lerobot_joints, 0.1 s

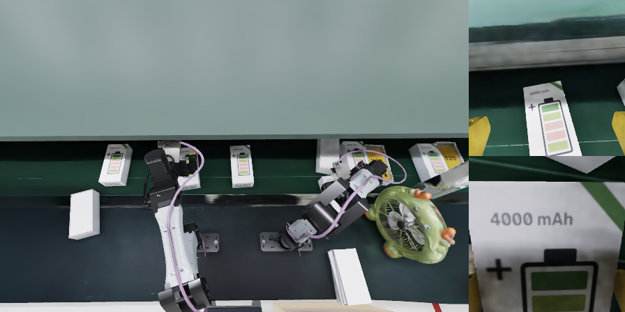R joints -54 92 57 -48 -9 -64, 190 -408 56, 19 -2 -98, 16 -99 6, 93. L joints 18 45 44 -33 15 11, 272 221 223, 83 -1 -55, -2 -100 -1, 94. Camera -104 23 944, 46 -1 -89, -1 -100 0
{"right_j1.pos": -54.4, "right_j2.pos": 91.5, "right_j3.pos": 57.5, "right_j4.pos": -48.3, "right_j5.pos": -8.5, "right_j6.pos": -63.6, "right_grip.pos": 99, "left_j1.pos": 17.6, "left_j2.pos": 45.4, "left_j3.pos": 43.7, "left_j4.pos": -33.2, "left_j5.pos": 15.1, "left_j6.pos": 10.9, "left_grip.pos": 100}

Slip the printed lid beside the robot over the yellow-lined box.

{"right_j1.pos": -55.1, "right_j2.pos": 93.8, "right_j3.pos": 60.0, "right_j4.pos": -51.9, "right_j5.pos": -10.3, "right_j6.pos": -64.2, "right_grip.pos": 100, "left_j1.pos": 17.6, "left_j2.pos": 45.4, "left_j3.pos": 43.7, "left_j4.pos": -33.2, "left_j5.pos": 15.1, "left_j6.pos": 10.9, "left_grip.pos": 100}
